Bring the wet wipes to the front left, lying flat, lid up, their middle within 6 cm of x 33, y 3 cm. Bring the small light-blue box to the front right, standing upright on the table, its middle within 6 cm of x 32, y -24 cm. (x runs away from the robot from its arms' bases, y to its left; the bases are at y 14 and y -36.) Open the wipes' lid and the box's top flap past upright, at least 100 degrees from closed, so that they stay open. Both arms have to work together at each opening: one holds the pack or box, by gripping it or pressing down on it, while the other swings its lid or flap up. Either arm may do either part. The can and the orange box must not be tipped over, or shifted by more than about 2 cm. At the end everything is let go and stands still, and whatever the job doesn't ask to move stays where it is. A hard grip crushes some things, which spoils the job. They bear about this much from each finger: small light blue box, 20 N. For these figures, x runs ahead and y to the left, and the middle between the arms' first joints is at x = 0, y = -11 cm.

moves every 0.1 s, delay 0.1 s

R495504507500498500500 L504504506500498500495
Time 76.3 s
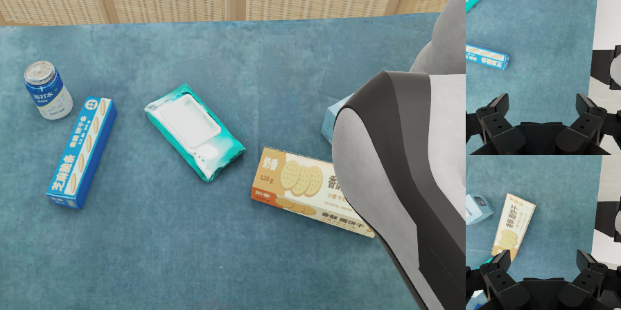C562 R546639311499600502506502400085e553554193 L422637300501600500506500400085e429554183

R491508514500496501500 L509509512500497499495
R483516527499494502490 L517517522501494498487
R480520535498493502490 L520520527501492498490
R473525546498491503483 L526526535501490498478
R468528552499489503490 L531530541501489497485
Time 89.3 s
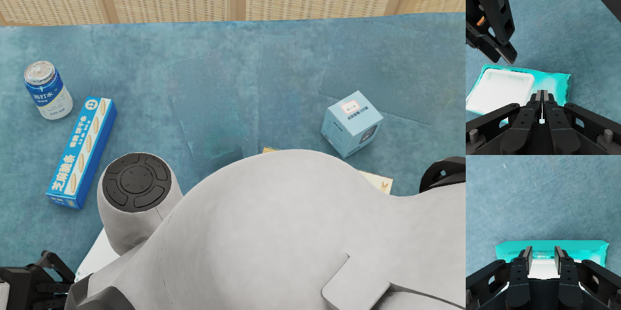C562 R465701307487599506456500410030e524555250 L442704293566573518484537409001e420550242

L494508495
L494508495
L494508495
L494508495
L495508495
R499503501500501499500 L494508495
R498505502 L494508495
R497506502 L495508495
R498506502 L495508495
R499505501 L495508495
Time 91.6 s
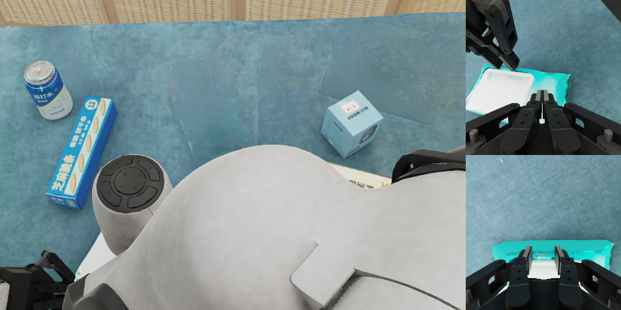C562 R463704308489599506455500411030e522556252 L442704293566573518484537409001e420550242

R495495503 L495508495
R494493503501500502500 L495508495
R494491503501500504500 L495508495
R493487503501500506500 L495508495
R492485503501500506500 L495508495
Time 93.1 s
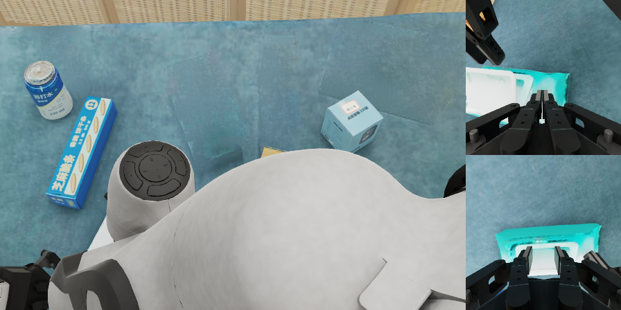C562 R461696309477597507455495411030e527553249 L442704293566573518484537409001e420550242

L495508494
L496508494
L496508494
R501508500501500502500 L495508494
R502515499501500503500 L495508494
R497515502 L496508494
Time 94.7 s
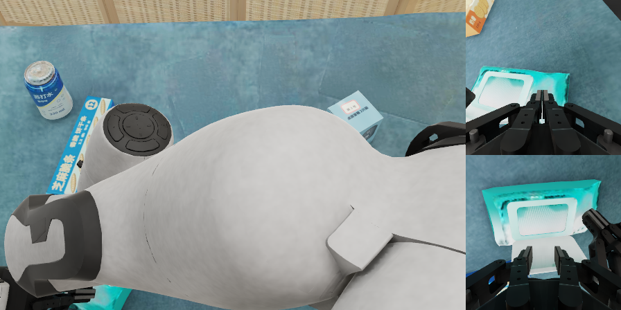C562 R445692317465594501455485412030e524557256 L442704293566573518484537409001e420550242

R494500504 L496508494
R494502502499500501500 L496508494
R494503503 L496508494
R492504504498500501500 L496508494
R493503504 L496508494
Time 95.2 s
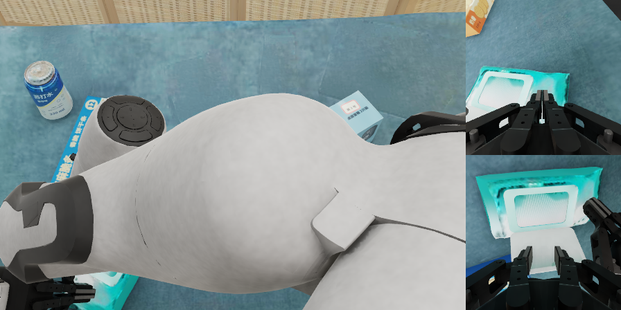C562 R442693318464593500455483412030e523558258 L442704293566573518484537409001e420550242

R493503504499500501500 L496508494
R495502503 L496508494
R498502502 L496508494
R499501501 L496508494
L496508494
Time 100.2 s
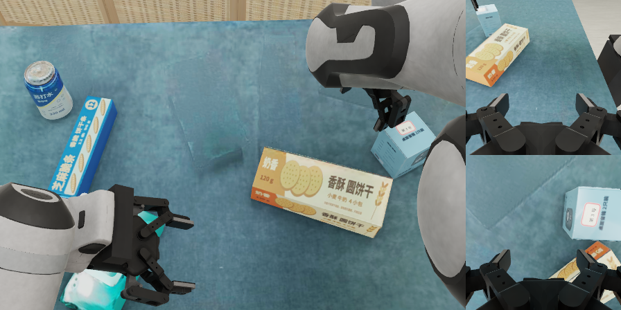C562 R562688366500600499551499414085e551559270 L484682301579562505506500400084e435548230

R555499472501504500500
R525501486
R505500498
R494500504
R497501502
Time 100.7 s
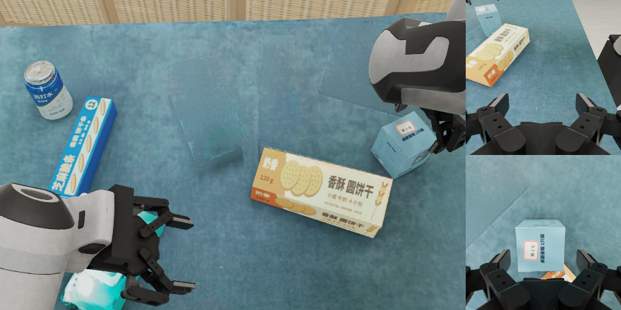C562 R575688360500600500548500412085e556556265 L484682301579562505506500400084e435548230

R502502500
R501501501
hold
hold
hold
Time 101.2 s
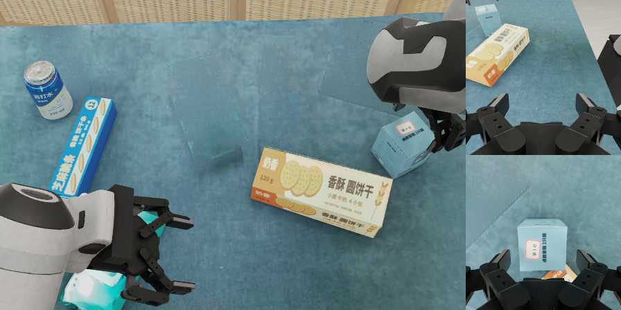C562 R576688360500600500548500412085e556557266 L484682301579562505506500400084e435548230

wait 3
R500504501
R500508501500498500500
R500515501
R500519501
R500520501
R500519501
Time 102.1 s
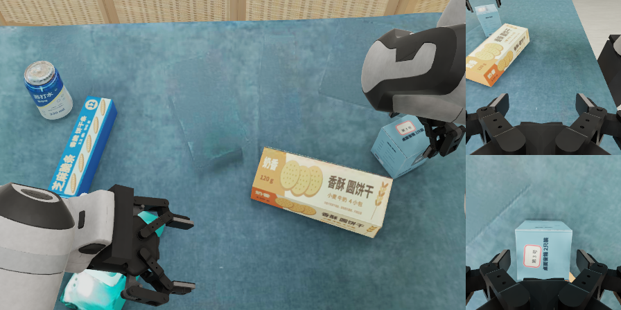C562 R576696360500600500549500413085e556559270 L484682301579562505506500400084e435548230

R500514500
R500511500
R500506500
R500504501
R500501501500500500483
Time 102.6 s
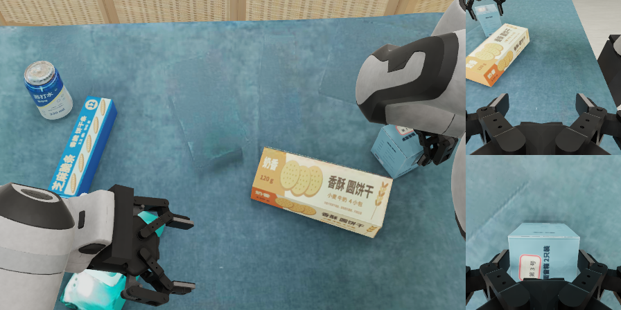C562 R576701360500600500549500413085e556561273 L484682301579562505506500400084e435548230

R500500500500500500483
R500500500500500500486
R500500499500500500495
hold
hold
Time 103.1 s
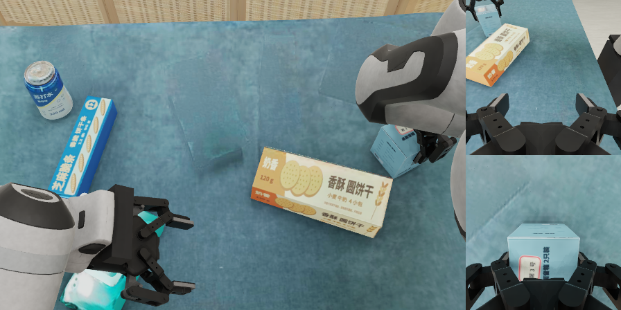C562 R576701360501600500549500413068e556560272 L484682301579562505506500400084e435548230

R500494499
R500488499
R500478500
R500471499
R500467499
R500465499
R500472499
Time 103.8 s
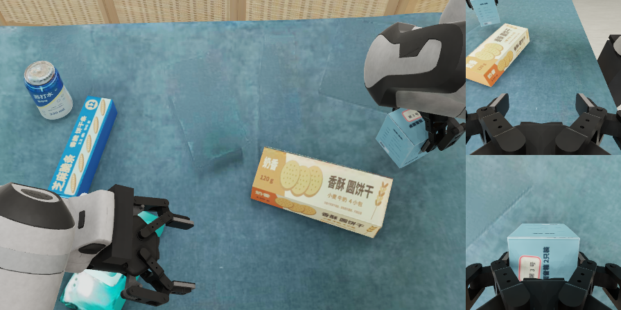C562 R576687360500600500549500413068e556557266 L484682301579562505506500400084e435548230

R501479499
R501491499
R500497500
hold
hold
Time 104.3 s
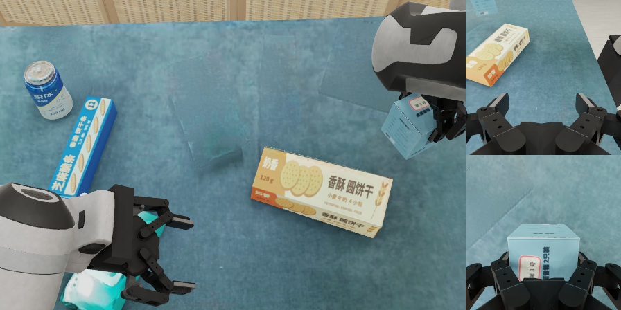C562 R576682360500600500549500413068e555554261 L484682301579562505506500400084e435548231

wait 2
R494499495500502500500 L501501500
R488499490 L502502501
R478499480500504500500 L504503501
R474498475501506500500 L505504500
R465499467501508500500 L507505500
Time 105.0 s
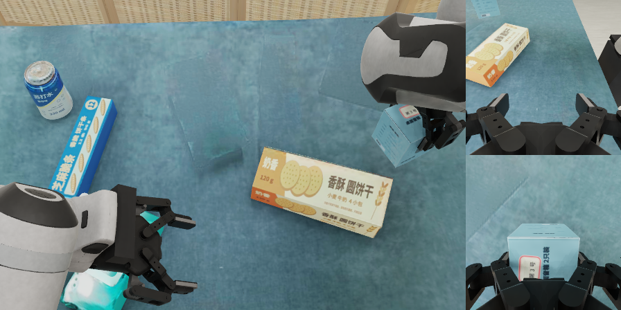C562 R568681353500600499544499410068e554552255 L485683302579562505506500400084e434548233

R460499462501509500500 L508506500
R457499460500509500500 L509506501
R458499461501509499500 L508506500
R459499462501509499500 L508506500
R458500461501509500500 L508506501
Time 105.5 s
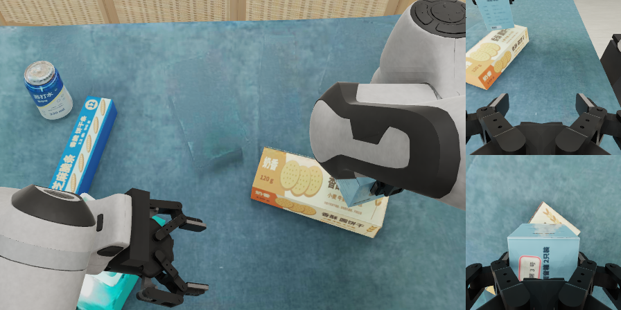C562 R547681333501600500528499404068e551548239 L489686302579562505506500400084e433549237

R458499461500509500500 L509507501
R459499462501509500500 L509507501
R458499462501509500500 L508506500
R458499461501509501500 L508506500
R463513466500507500500 L508506500
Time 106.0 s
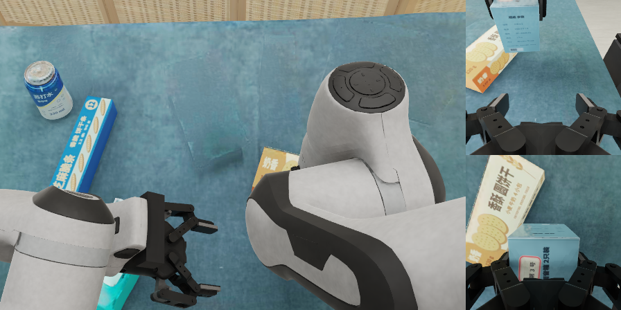C562 R526681312501600500511500401068e549546227 L494690302579562505506500400084e432550243

R468526470500505500500 L509507500
R483538485 L508506501
R494539497 L508506501
R502530505 L507505501
R501522503 L506505500
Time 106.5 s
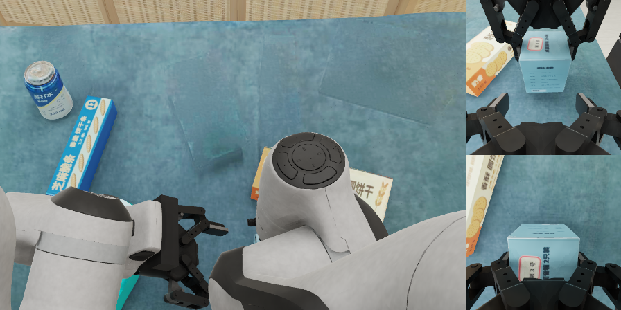C562 R518697304501600499507499400068e546547233 L498693302579562505506500400084e432552248

R499510501 L504503500
R499505500 L503503500
R501502501 L502501501
hold
hold
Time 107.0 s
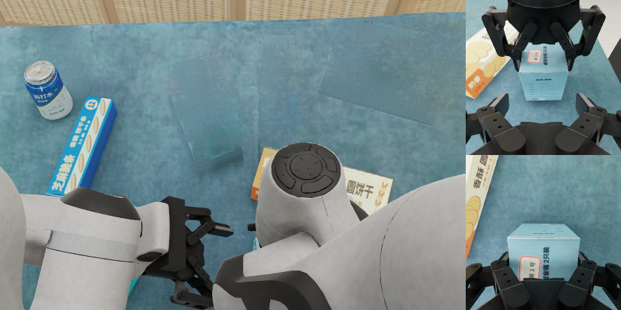C562 R518700304501600500507499400068e544548240 L499694303579561505506500400084e432553250

hold
hold
R500500500500500500517 L506504499
R500500500500500500517 L512507499
R500500500500500500514 L521514500
R500500500500500500506 L524518502
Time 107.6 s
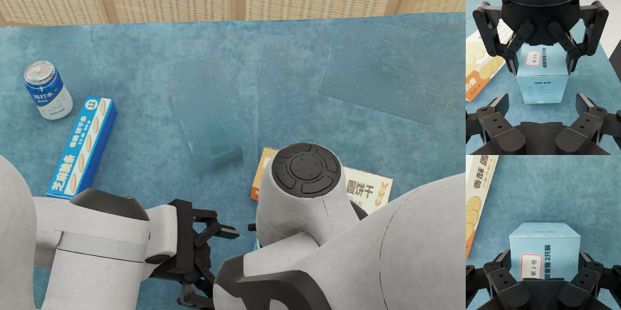C562 R518700305501600500507500400085e544548240 L504696302579562505506500400084e432555255

R500499500499500500500 L523519503
R500498500498500500500 L520517503
R501496500495500500500 L515512503
R502495500493500500500 L511509502
R503494500493500500500 L506505502
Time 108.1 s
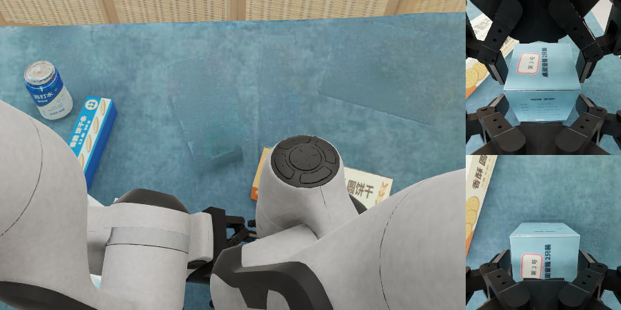C562 R518699304501600494507494400085e544548240 L513704303579562505506500400084e434562266

R502495500494500500500 L503503502
R501496499495500500500 L501502501500499500484
R501497500496500500500 L501501500500499500484
L500500501500500500487
hold
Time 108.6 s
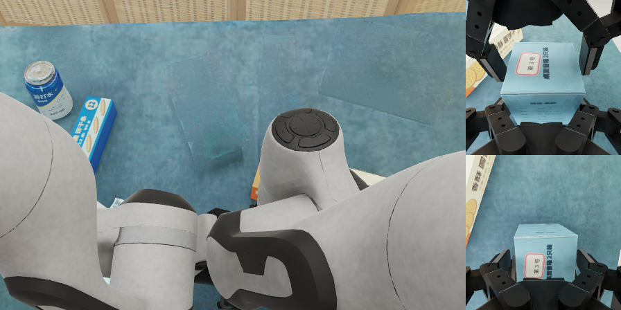C562 R519698305502599487507486401085e545548240 L514705303578562506507500400068e434563267

hold
hold
hold
hold
hold
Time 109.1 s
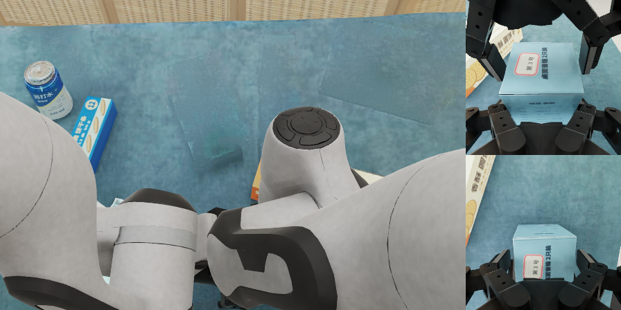C562 R519698304501599486507486401085e545548241 L514705303578562505507500400068e434563267

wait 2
R500501503
R500501507
R500501507
R501499506
R501495503
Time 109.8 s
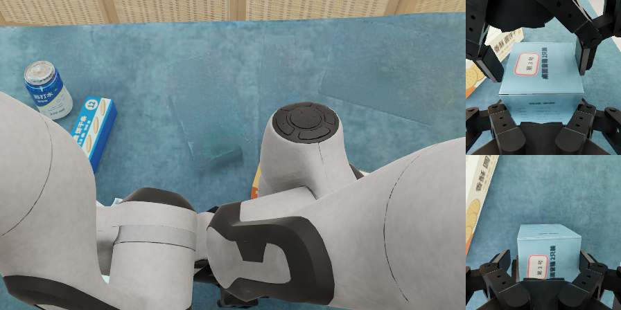C562 R519698306501599486507486401085e544548242 L514705304578562505507500400068e434563267

R501492503
R501487504 L501500498
R501485505 L501500498
R501483507 L501501498
R500482508
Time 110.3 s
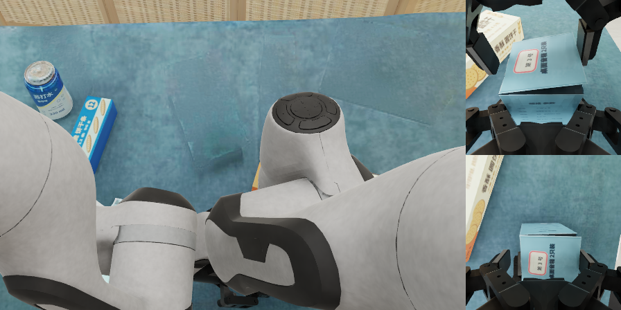C562 R519693307501599486507485401085e545547238 L514705304579562505507500400068e434563267

R500481512
R500480515
R500481520
R500482524
R501487526
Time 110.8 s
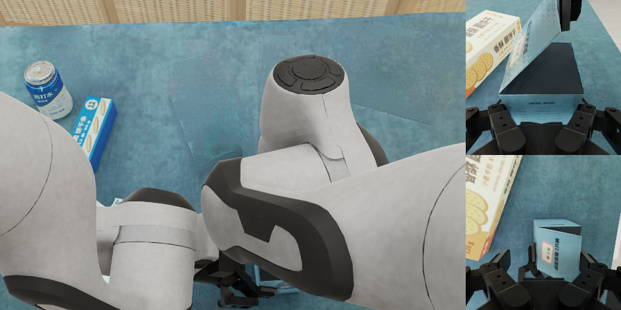C562 R518684315501599487507487401085e546547236 L514705303579562505507500400068e434563267

R500491528
R500496530
R500500529
R500503523
R500505518
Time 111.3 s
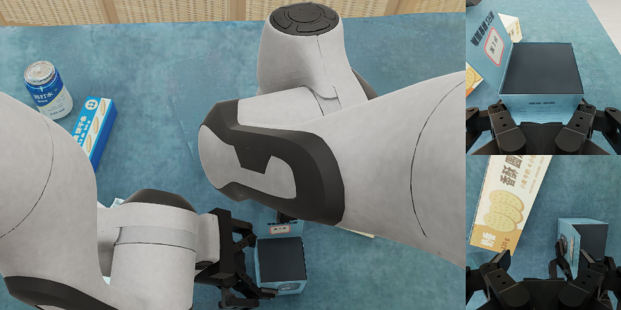C562 R517682329501599486507486401085e545548244 L514705303579562505507500400068e434563267

R500502508
R501500503
R501498500
R501498500
R501498500
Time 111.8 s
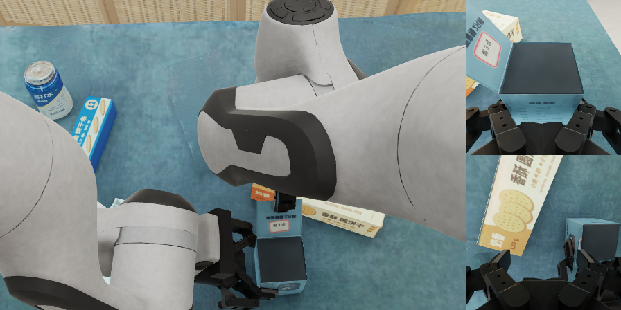C562 R517683331501599486507486401085e545549248 L514705303579562505507500400068e434563267

R501498500
hold
hold
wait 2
R501496498 L499500501501500500517
R501492496 L499500501501500500517
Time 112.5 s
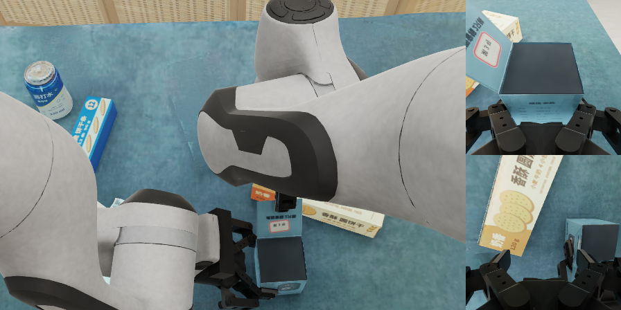C562 R517682331501599486507486401085e545549246 L514705303579562505507500400071e434563267

R501485493 L500500501500500500513
R500482492 L501498500500500500506
R503481493 L495494500
R507482494 L488490500
R511484496 L478481499
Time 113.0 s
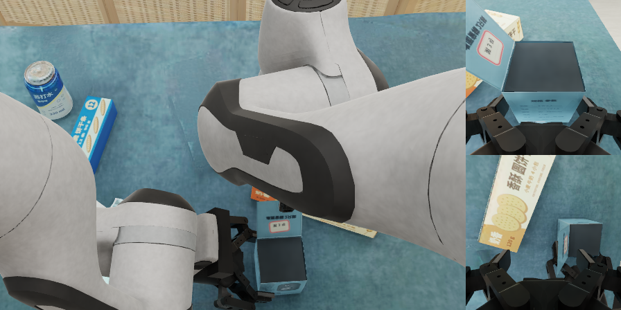C562 R519674327502599486507486401085e547547239 L512704304578562506507501400085e434561264

R513485497 L473476497
R514486498 L473471497
R515486498 L477470497
R513488499 L481469497
R511490499 L482468496
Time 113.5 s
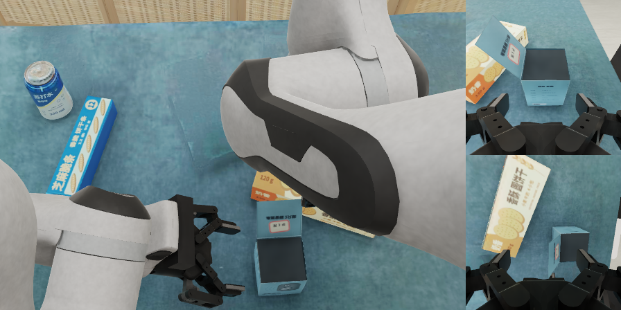C562 R527666327502599486507486401085e548546232 L500690303578562506507501400085e434552246

R507494500 L486474497
R506495500 L489480498
R503497500 L495492499
L497498499
hold
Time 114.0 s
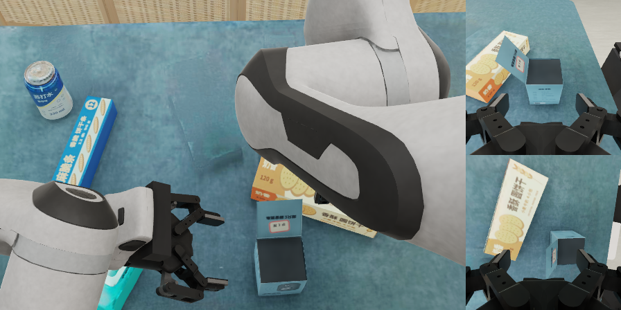C562 R529664326502599486507486401085e549546230 L496682302578562506507501400085e436548232

hold
hold
hold
hold
hold
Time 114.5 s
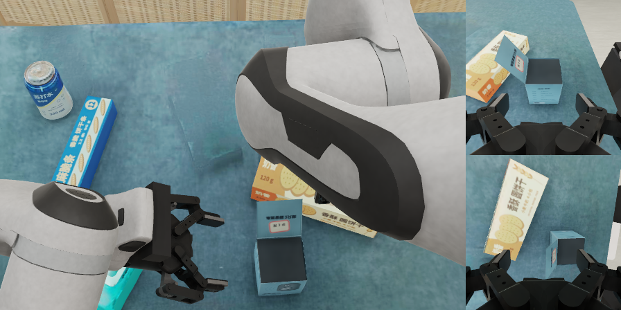C562 R529664326501599486507486401085e549546230 L496682302578562506507500400085e436548232

hold
hold
hold
hold
hold
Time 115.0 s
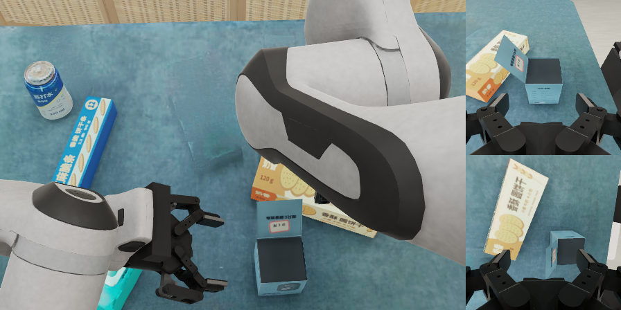C562 R529664326501599486507486401085e549546230 L496682302578562506507500400085e436548232

hold
hold
hold
hold
hold
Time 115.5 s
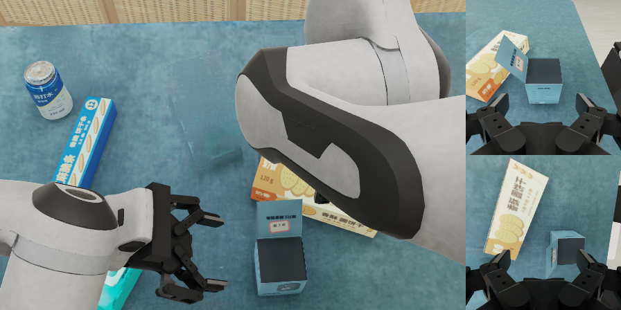C562 R529664326501599486507486401085e549546230 L495682302578562506507500400085e436548232

done
